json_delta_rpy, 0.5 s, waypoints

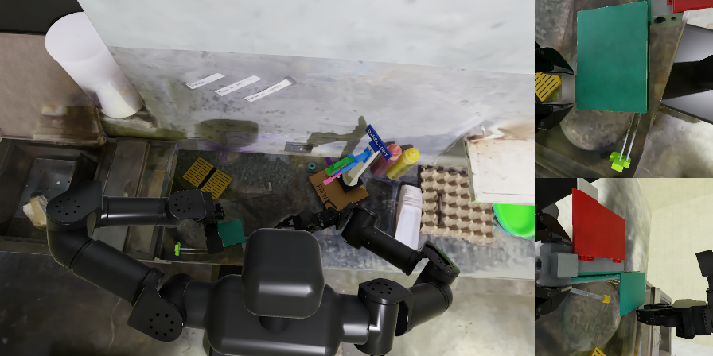R 229 -10 148, -34 84 -42, 94 34 -7, 48. L 268 229 172, 7 6 -100, -34 94 3, 33. Camera 37 29 1284, 34 2 -94, 8 -100 1

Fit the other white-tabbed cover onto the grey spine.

{"right": {"rotation": {"roll": 0.1, "pitch": 0.1, "yaw": 0.1}, "grip": 0.03}, "left": {"position": {"x": 5.1, "y": -13.2, "z": -1.9}, "rotation": {"roll": 0.0, "pitch": 0.0, "yaw": 0.1}, "grip": 0.00}}
